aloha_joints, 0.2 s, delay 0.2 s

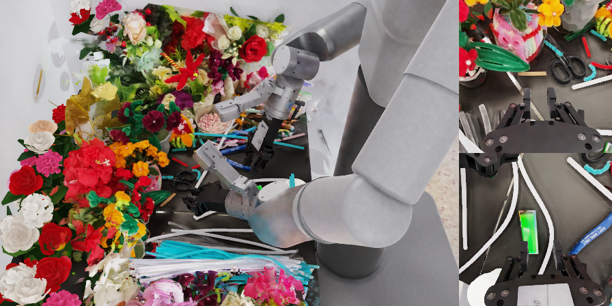R joints -13 13 -38 -100 31 51 -23, 266 -12 74, 34 30 -89, 40 -90 -16, 30. L joints -34 33 107 -71 -60 -25 21, 395 76 61, 72 -49 -49, -57 -82 0, 20. Camera 284 760 903, 3 -70 -72, -100 -5 1
[-0.600, 0.577, 1.859, -1.239, -1.045, -0.437, 0.374, 0.29, -0.232, 0.226, -0.663, -1.738, 0.543, 0.892, -0.394, 0.43]

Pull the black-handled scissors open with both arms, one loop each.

[-0.600, 0.577, 1.859, -1.239, -1.045, -0.437, 0.374, 0.30, -0.227, 0.183, -0.604, -1.630, 0.417, 0.703, -0.335, 0.42]
